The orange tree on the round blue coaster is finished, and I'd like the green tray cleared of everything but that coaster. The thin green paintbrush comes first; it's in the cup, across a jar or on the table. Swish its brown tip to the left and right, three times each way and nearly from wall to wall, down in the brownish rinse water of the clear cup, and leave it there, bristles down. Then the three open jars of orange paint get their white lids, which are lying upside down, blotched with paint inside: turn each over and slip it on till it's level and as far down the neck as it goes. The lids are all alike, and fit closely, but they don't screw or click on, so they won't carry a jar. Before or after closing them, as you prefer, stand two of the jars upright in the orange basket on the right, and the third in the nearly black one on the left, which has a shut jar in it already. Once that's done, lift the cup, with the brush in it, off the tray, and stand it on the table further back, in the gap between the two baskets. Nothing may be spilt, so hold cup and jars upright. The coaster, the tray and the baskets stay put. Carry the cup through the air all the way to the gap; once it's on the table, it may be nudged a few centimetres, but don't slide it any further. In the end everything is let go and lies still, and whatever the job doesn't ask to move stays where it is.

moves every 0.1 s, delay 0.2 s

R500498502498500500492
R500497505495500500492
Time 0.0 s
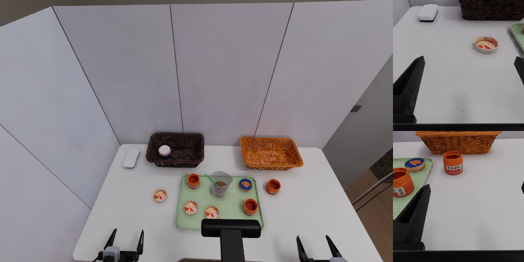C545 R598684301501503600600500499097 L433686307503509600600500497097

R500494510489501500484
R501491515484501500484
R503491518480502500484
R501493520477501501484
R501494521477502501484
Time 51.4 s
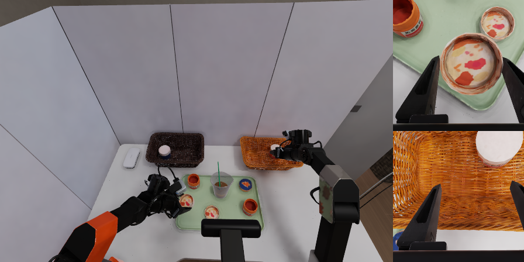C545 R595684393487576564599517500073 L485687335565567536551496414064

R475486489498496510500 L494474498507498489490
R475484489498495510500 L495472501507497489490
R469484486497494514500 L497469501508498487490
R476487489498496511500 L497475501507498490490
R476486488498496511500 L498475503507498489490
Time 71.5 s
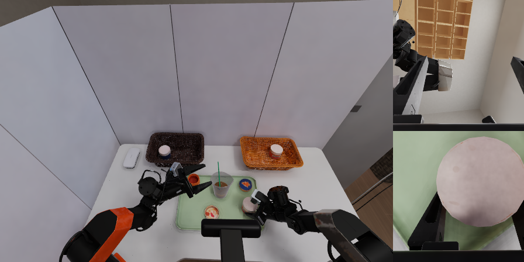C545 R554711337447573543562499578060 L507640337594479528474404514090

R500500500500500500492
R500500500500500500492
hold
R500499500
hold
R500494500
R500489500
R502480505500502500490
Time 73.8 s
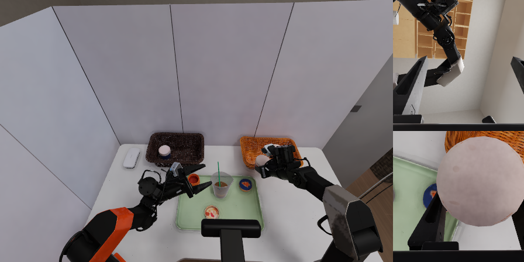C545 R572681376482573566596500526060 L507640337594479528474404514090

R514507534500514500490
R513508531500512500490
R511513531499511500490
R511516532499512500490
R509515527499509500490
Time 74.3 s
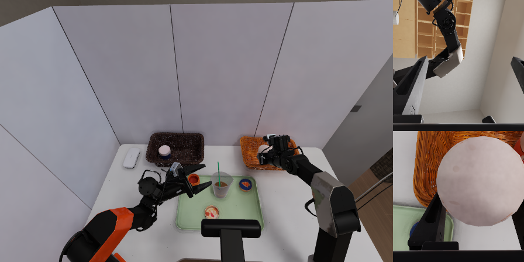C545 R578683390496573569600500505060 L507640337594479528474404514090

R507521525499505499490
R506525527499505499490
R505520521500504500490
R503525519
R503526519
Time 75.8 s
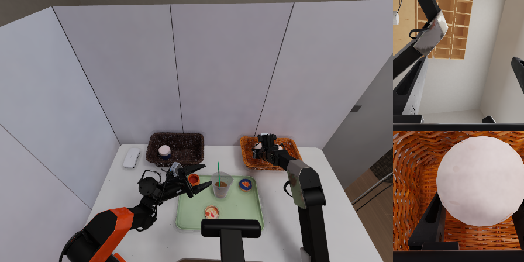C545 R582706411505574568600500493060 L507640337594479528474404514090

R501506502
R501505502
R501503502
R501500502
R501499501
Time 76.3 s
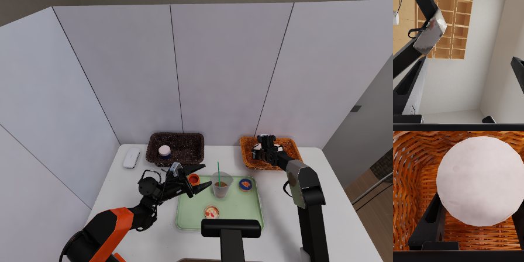C545 R582708411505573568600500493060 L507640337594479528474404514090

R501498501
R501498501
R501498501
R501499501
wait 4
R500500500500500500514
R500500500500500500514
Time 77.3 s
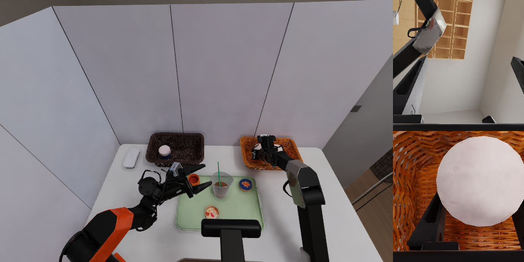C545 R582708411505573568600500493060 L507640337594479528474404514090

R500500500500500500510
hold
hold
hold
hold
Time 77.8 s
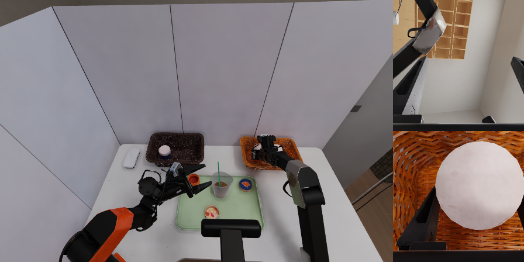C545 R582708412505573568600500493073 L507640337594479528474404514090

R500499499
hold
R500494497
R500490495
R499482491
R499474488
R498466482
R497461478
R491461471501498500500
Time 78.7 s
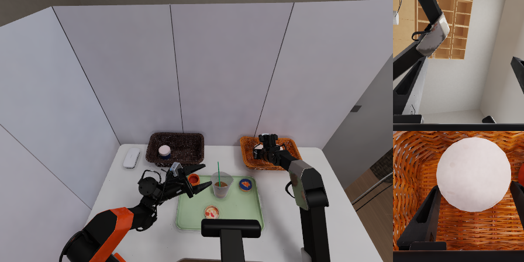C545 R583702407505574567600499493073 L507640337594479528474404514090

R487462466501496500500
R484471463501493500500
R482478464501492500500
R483484467501492500500
R481488469501491500500
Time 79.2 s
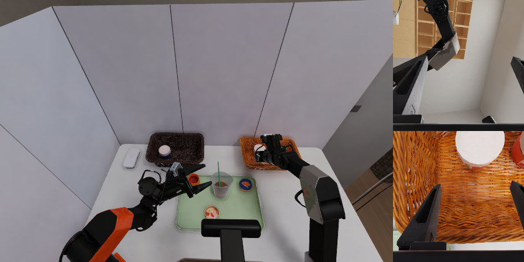C545 R577690392501575566600499501073 L507640337594479528474404514090

R480491467500491500500
R478493466500490500500
R478493466500489500500
R479493465500490500500
R479493465501490499500
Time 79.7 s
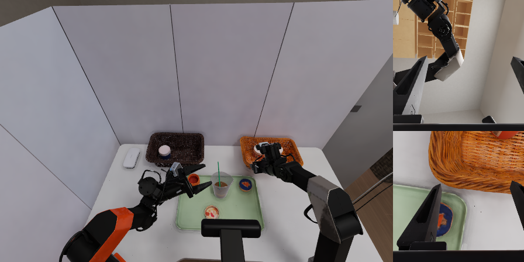C545 R568688377490576564599498517073 L507640337594479528474404514090

R479494466501489499500
R479494466500490500500
R479494466500490500500
R487495478500493500500
R487496478500494500500
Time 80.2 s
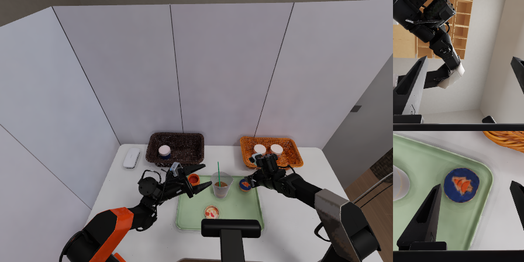C545 R557687361481577561594497534073 L507640337594479528474404514090

R484497472500492500500
R479498465499489500500
R480496465499490499500
R479496465499490499500
R481497468500490500500
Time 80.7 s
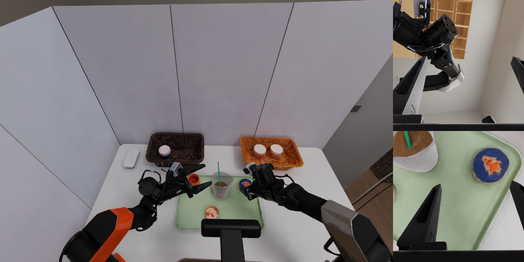C545 R549686348473578556588497547073 L507640337594479528474404514090

R488498479500494500500
R491498482500495500500
R491498483500495500500
R491498483500496500500
R493498486500497500500
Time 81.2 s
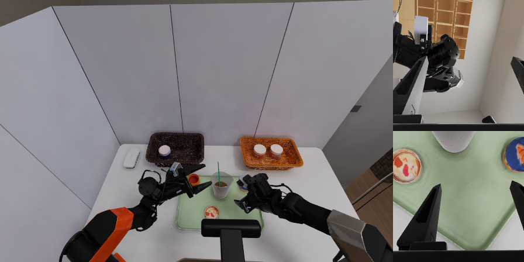C545 R542686337467579552582496557073 L507640337594479528474404514090

R494499488499497500500
R495500490499497500500
R495499492
R495499492500498500500
R496499492
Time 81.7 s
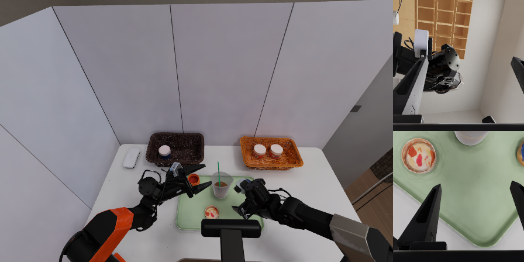C545 R539686333465579550579497561073 L507640337594479528474404514090

R496499492500498500500
R498500494
R499500496
R500500498
hold
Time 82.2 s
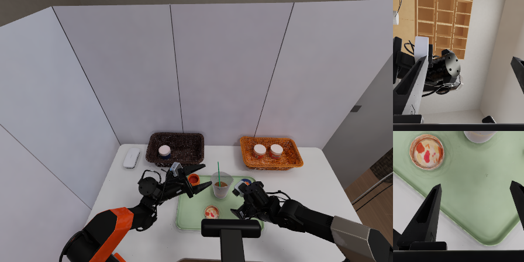C545 R537686330464579549578497563073 L507640337594479528474404514090

hold
R493504499499498499512 L497501500501499502500
R486508499498496499512 L494501500502499504500
R477516499497493498506 L488500499503498507500
R470523499495491496500 L483497499505497509500
R467525500494491496500 L482494498506497509500
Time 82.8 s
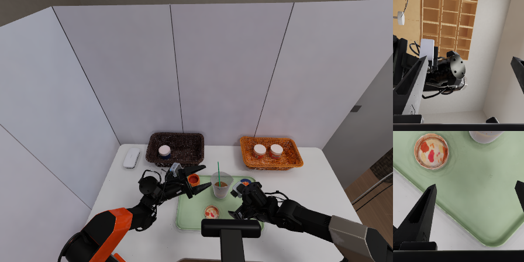C545 R533687330462580546575497566084 L506643337595485528481403514090

R467527501495491496500 L481493498507497509500
R468528500495491496500 L482494498506497509500
R471526500495491496500 L483494498505497508500
R476521500496493496500 L486494498505498506500
R487514500497497497500 L484495498506497508500
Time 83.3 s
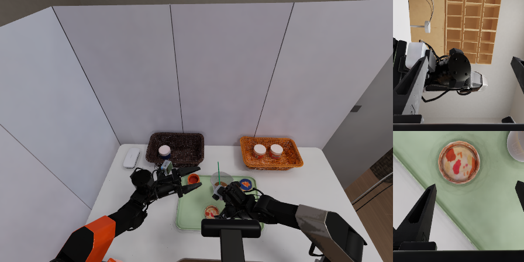C545 R518697330459585534563499578084 L499644337595500531498400505090

R495508499 L482497499506497510500
R499503500 L482495498505497509500
L488494499503497504500
L491495498503498504500
L491498499504498505500
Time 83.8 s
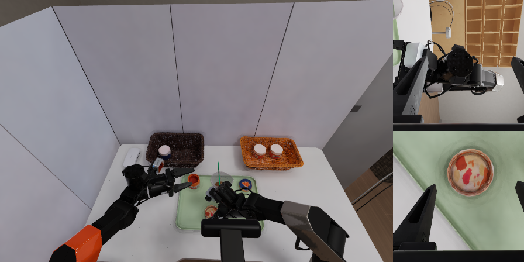C545 R515700330460586531561500579084 L493643336593511534512401498090

L490497500503498505500
L490498500503498505500
L490498500504498505500
L490498499503498505500
L493497500502498503500
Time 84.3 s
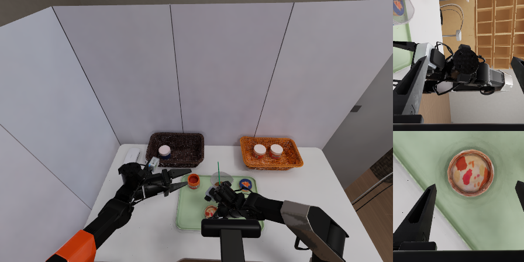C545 R515700330460586531561500579084 L490644336591518537522403493090

L496496500
L497497500
L497498500
L498498500
L498498500
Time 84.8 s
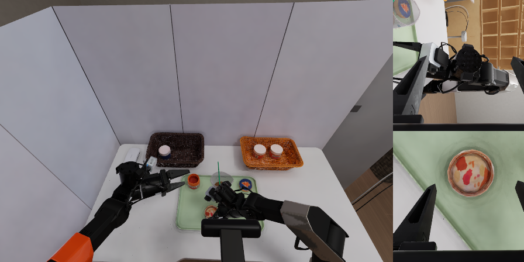C545 R515700330460586531561500579084 L488644336591520537524403492090

L499499500
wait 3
R499503500
R498506501
R495514502
R494519503
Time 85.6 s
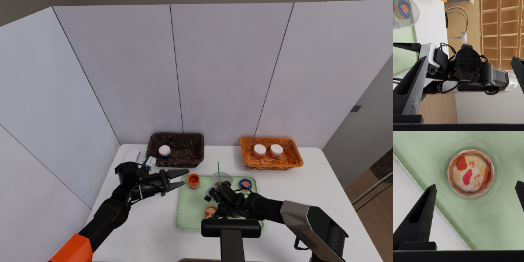C545 R514700330460586531561500579084 L488644336590519538524403492090

R496517501
R498515501
R497512501
R498512501
R498511500
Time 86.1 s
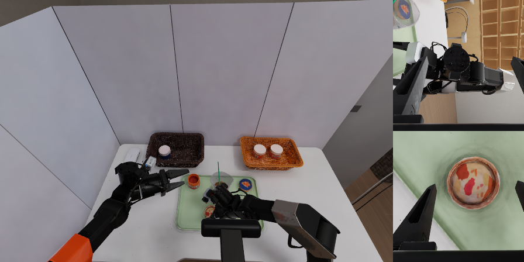C545 R512707332460586531561500579084 L488644336590519538524403492090

R499510500
R499509500
R499509500
R500509500
R500506500
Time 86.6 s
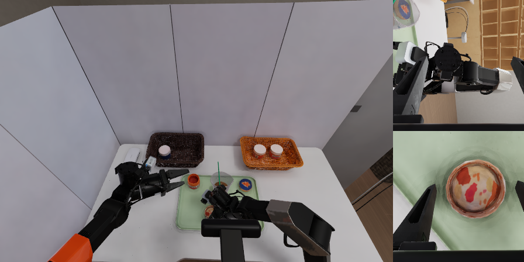C545 R511711332460586531561500579084 L488644336590520538524403492090

R501503500
hold
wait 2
R501501500500500500492 L503499500499501497500
R500500500500500500492 L506498500498501495500
R500500500500500501484 L513500500495503491500
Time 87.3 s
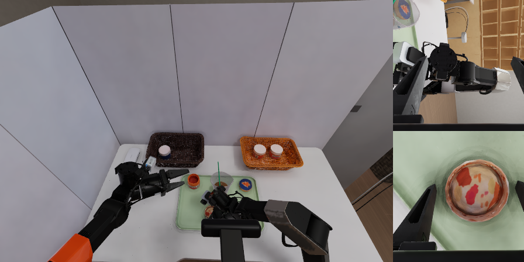C545 R511712332460587531561500579081 L488643336591518539523403491090

R500500500500500501484 L520500500493504487500
R501499500500500500484 L524503500492505485500
R501497500500500500484 L526505500492506485500
R503490498501500501484 L526506501492506485500
R507483496501500501492 L527506502491505485500
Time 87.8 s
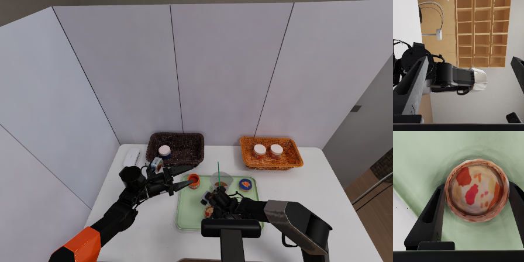C545 R511713332460586530561500580064 L496639336594499533498400500090

R512473492502500504492 L526507503491505486500
R517466489503499508492 L526508502491505487500
R515471491503499507490 L520510503493504491500
R517470492505500509490 L512511502496503497500
R520469489505499512490 L506509502497501500500
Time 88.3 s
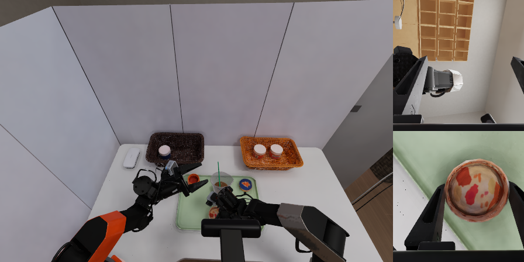C545 R517704328455584531560502580064 L506638336593478529473404512090

R523470487505499512490 L503506501
R522466489507500514490 L503504499
R523465488507499515490 L502503500
R521470490506499513490 L502503500
R520467492507500514490 L502503500
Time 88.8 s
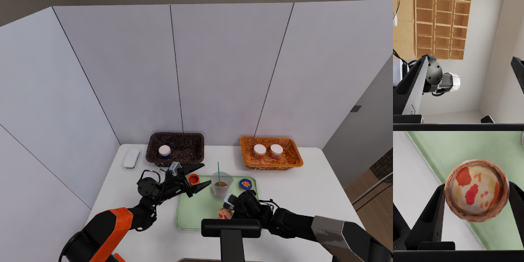C545 R526692321440572535557507582064 L507639337593478529473405513090

R520464492507499516490 L501502499
R515472494506500513490
R512470498507500514490
R511465498507499517490
R509462503508500518490
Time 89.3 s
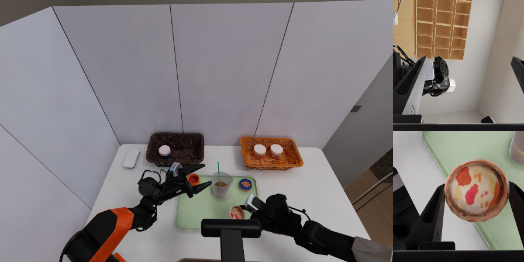C545 R533679318425553539552512584064 L507640337593478528473405514090

R504459506509499519490
R498462511508499518490
R494466515507499517490
R494479511505500511490
R491485514503500509490
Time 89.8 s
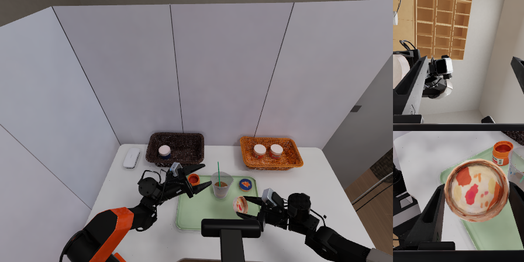C545 R533659321412520542545515588064 L507640337593478528473405515090

R486480517503499511490
R487482518504499510490
R484483519504499510490
R482482522503499511490
R481483521503499510490
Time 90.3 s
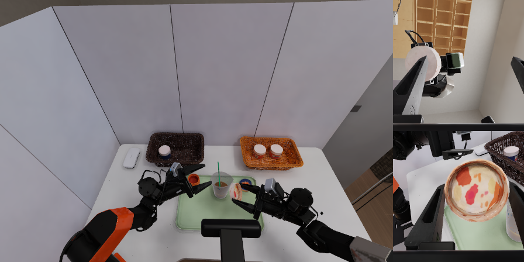C545 R528649328409501542542516590064 L507640337593478528473405515090

R487493514502499505490
R488495511501499504490
R488491511501499505490
R488491511502499505490
R490494510501499504490
